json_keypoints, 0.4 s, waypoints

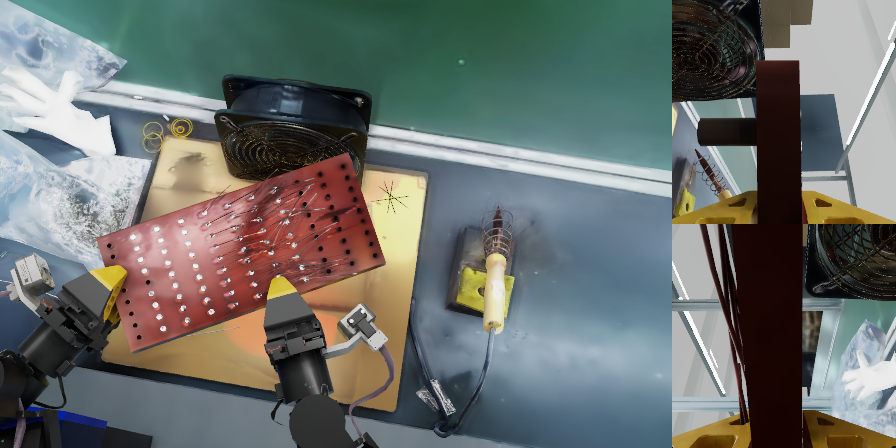R 292 3 240, 90 43 1, 1 0 -100, 14. L 273 199 238, 86 -50 2, -2 1 100, 13. Camera 95 -97 1102, 32 6 -95, 17 -99 0
{"right": {"points": [183.5, -48.7, 238.7, 291.7, 2.9, 256.7, 292.0, 2.8, 223.1]}, "left": {"points": [169.0, 259.0, 235.7, 272.4, 198.8, 254.7, 273.0, 198.6, 221.4]}}

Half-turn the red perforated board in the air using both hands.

{"right": {"points": [178.1, -24.2, 137.6, 295.8, 3.5, 138.8, 292.7, 2.4, 109.9]}, "left": {"points": [260.6, 287.7, 140.3, 338.1, 195.6, 138.0, 337.3, 197.6, 118.2]}}
